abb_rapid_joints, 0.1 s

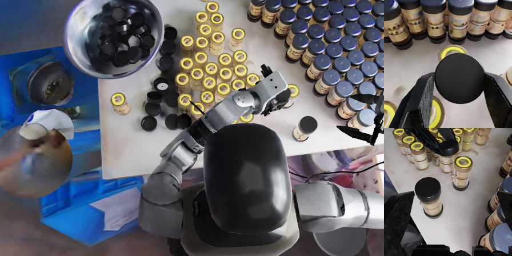R joints 7 -76 -5 32 59 -15 86, 218 -300 160, 47 77 -44, 85 -53 -1, 82. L joints -52 -2 -36 5 -16 58 -17, 295 -163 113, 34 -78 -52, -91 -41 1, 42. Camera -40 78 949, 29 -1 -96, -5 -100 -1
T_ROB_R: MoveAbsJ [6.8,-75.9,-5.4,31.6,58.9,-15.3,85.7], vmax, fine, tool0;
T_ROB_R: g_MoveTo 81.7;
T_ROB_L: MoveAbsJ [-52.3,-2.1,-36.1,4.7,-16.4,57.8,-16.8], vmax, fine, tool0;
T_ROB_L: g_MoveTo 42.4;

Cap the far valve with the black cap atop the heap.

T_ROB_R: g_MoveTo 81.9;
T_ROB_L: MoveAbsJ [-58.1,-7.5,-35.7,19.0,-15.2,52.6,-16.7], vmax, fine, tool0;
T_ROB_L: g_MoveTo 31.7;
